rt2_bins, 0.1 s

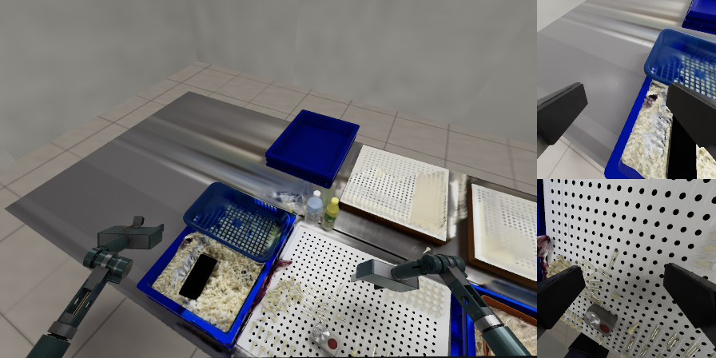R 451 -335 114, 22 25 -94, -18 -94 -29, 80. L 596 407 230, 74 0 -68, -2 -100 -3, 80. Base. Camera 106 0 982, 69 -1 -72, -1 -100 0

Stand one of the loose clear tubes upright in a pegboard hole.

0 93 123 118 127 158 119 0 128 128 128 128 128 128 0 128 128 128
